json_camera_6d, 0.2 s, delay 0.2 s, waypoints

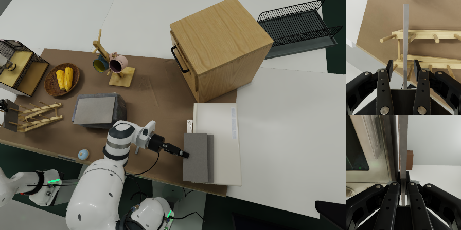R 55 170 678, 91 32 -24, -13 -34 -93, 9. L -1010 -23 954, -12 42 90, 95 -23 23, 42. Camera 921, -15 -34 -93
{"right": {"position": [0.055, 0.170, 0.678], "rotation": [0.384, -0.883, 0.270, -0.125, -0.340, -0.932], "gripper": 0.009}, "left": {"position": [-1.010, -0.023, 0.954], "rotation": [-0.305, -0.877, 0.372, 0.945, -0.231, 0.230], "gripper": 0.042}}

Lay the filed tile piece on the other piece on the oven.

{"right": {"position": [0.053, 0.171, 0.685], "rotation": [0.411, -0.876, 0.251, -0.149, -0.336, -0.930], "gripper": 0.000}, "left": {"position": [-1.009, -0.017, 0.973], "rotation": [-0.299, -0.883, 0.361, 0.947, -0.230, 0.223], "gripper": 0.042}}
